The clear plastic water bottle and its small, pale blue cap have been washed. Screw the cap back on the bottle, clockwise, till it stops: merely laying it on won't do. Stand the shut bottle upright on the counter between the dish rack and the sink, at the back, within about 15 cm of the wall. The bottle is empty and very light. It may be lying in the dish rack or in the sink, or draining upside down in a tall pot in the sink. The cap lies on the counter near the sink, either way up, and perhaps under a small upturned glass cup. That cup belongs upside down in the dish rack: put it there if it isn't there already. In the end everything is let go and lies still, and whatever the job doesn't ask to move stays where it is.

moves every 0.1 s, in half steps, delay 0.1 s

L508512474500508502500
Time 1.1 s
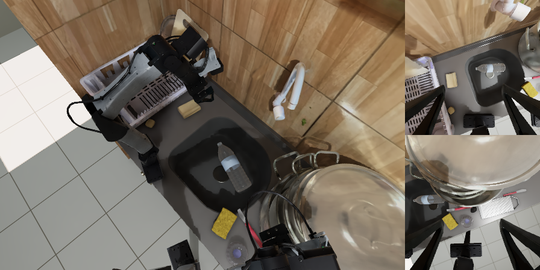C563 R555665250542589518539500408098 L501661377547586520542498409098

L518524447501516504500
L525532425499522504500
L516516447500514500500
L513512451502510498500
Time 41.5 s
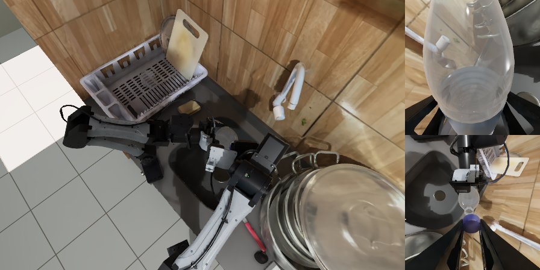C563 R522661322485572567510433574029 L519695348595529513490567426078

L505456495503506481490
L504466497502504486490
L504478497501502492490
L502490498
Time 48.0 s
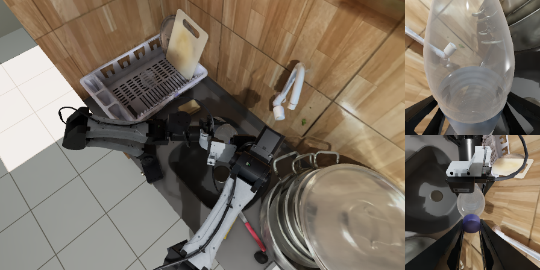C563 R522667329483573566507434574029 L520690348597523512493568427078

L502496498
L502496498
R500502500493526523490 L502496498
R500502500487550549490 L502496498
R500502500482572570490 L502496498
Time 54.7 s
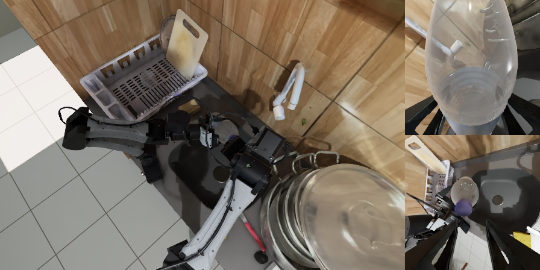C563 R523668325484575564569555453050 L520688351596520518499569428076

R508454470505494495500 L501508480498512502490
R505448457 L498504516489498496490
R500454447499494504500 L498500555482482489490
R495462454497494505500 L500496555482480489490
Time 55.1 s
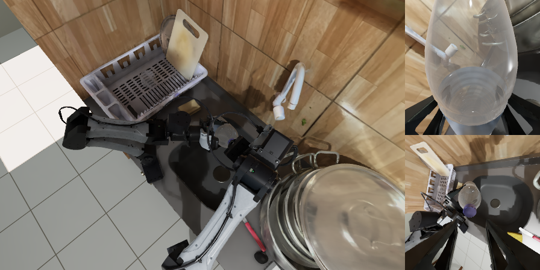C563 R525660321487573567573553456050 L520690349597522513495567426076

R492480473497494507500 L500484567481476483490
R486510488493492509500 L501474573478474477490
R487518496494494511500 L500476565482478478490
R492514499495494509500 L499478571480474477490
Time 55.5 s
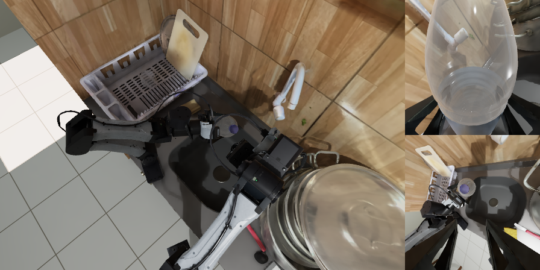C563 R526654316488573567573552457050 L520692360595521524508558419076

R492512501497496507500 L498476575480474475490
R496510503499496506500 L498474567484478478490
R496504503 L496474576482474476490
L498470575482474474490
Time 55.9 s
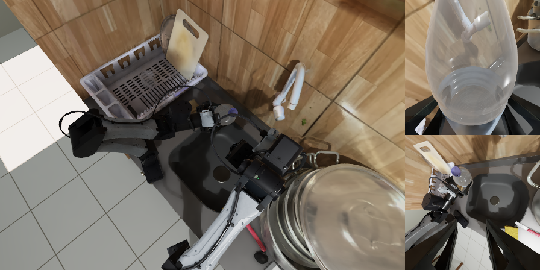C563 R525655316484573566573554457050 L519692371592519535522548415076

R498504500 L498470567484476476490
R500504500 L498466575484474474490
R502504500 L499454583485472470490
R500504500 L498452577488474474490
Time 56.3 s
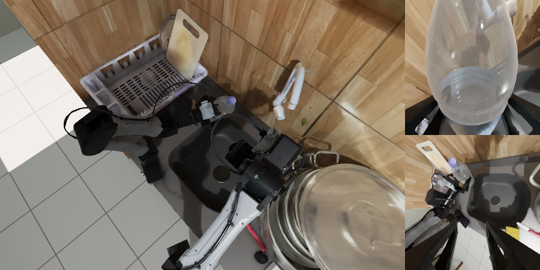C563 R525655316483573566573555458050 L518695381588519544535537414076

R502504500 L498450581487472472490
L495450588487470470490
L494456580490472473490
L489466585488470474490
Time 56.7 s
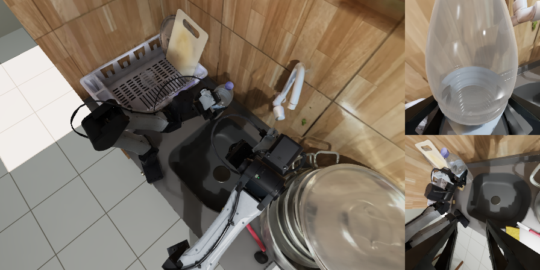C563 R525656316483573566572555458050 L518694392583518553549524416076

L485468587488470474490
L487470583490470475490
L483482584490470477490
L482492580490472477490
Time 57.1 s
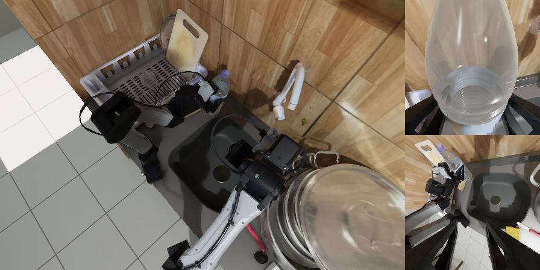C563 R525656316483573566572555458050 L516696403576518562561512421076

L482490570495476481490
L485496559497478482490
L490492550501482482490
L491492546503484483490
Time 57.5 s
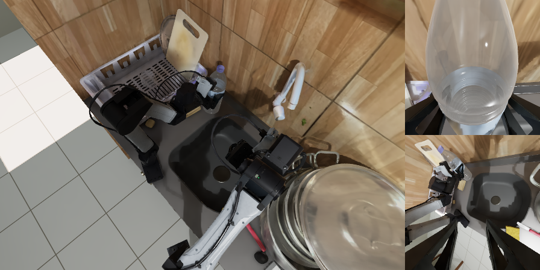C563 R525656316483573566572555458050 L513701411571521567569502427076

L492494540506486487490
L497488531510490488490
L496488525511490490490
L495492523511492492490
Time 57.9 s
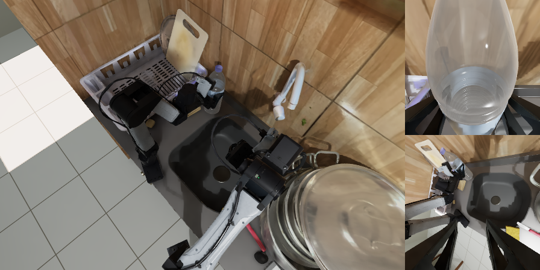C563 R525656316483573566572555458050 L513705414569520569571498430076

L493490519509492493490
L491496518507492495490
L490502516506492497490
L488508514506492497490
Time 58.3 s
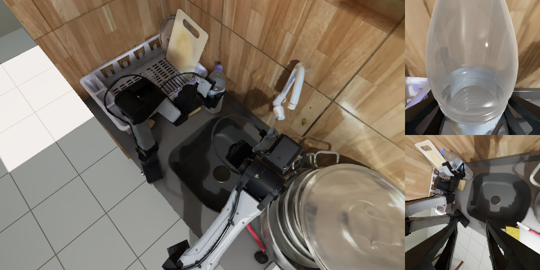C563 R525656316483573566572555458050 L514705415569517570571498430076

L488512512504492499490
L488512512502492500490
L486512512500492502490
L485512510500492502490
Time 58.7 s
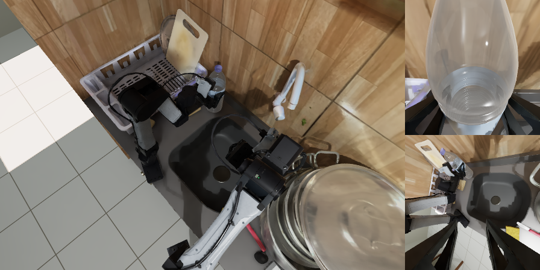C563 R525656316483573566572555458050 L514705416570514570571498430076

L485512510501492504490
L485512510501492504490
L487512510499492504490
L487512510499494504490
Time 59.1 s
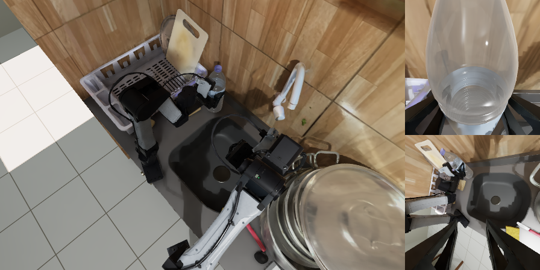C563 R525656316483573566572555458050 L514705416569513571572498430076

L489510508499494504490
L493510505
L496510501
L498510500
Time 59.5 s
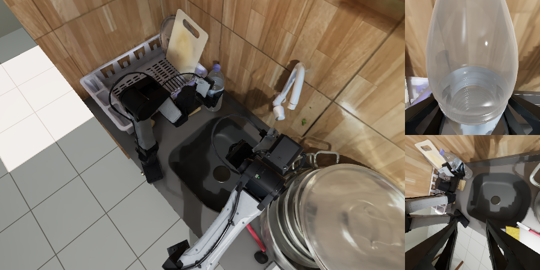C563 R525656316483573566572555458050 L513705417567513573574498432076

L500510498
L500510498
L500510498
L500510498
L500510498
L500510498
L500508498
L500508498
L500508498
L500508498
L500508498
L498508500
L498508500
L500508500
L500508498498500502523
L500508498498500502523
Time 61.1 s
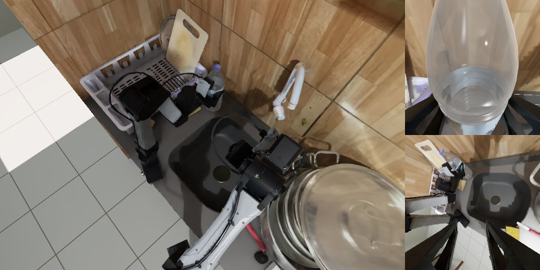C563 R525656316483573566572555458050 L513706417567514573574499433079

L500502500500500500516
L509462505508502489500
L513444508514504484500
L513444506514504484500
